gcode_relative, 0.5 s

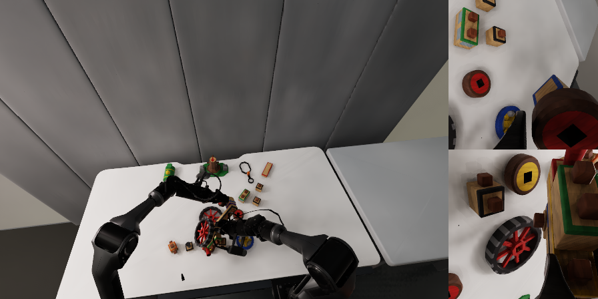R 245 -39 141, 28 61 -74, 5 76 65, 31. L 342 -55 212, -2 -82 -57, -44 -51 74, 67. Camera -75 -47 1007, 65 -4 -76, -9 -100 -3

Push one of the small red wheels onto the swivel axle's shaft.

T1 G91 G1 X0.0 Y0.0 Z0.0 A0.0 B0.0 C0.0 S0.0
T2 G91 G1 X0.0 Y0.6 Z0.3 A0.1 B-0.2 C0.3 S27.1
